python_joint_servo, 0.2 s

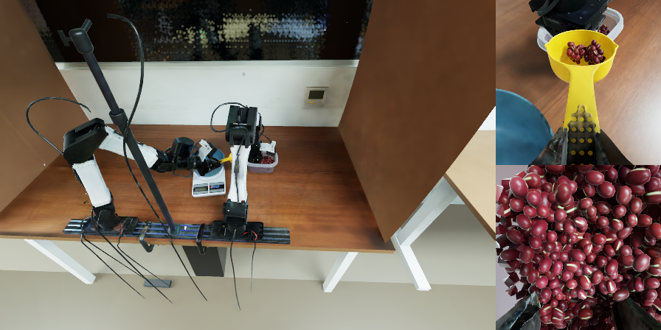R joints -7 121 86 -55 8 86, 392 -314 38, -1 -14 -99, -100 3 1, 42. L joints -57 97 46 23 -1 1, 259 -143 142, 49 -73 -48, -83 -56 0, 18. Camera -454 -335 817, 72 6 -69, 6 -100 -2
right.servo_j([-0.114, 2.116, 1.500, -0.964, 0.138, 1.494])
right.gripper.move(0.042)
left.servo_j([-0.991, 1.699, 0.809, 0.403, -0.017, 0.019])
left.gripper.move(0.018)

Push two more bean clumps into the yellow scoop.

right.servo_j([-0.100, 2.109, 1.455, -0.940, 0.202, 1.518])
right.gripper.move(0.038)
left.gripper.move(0.003)
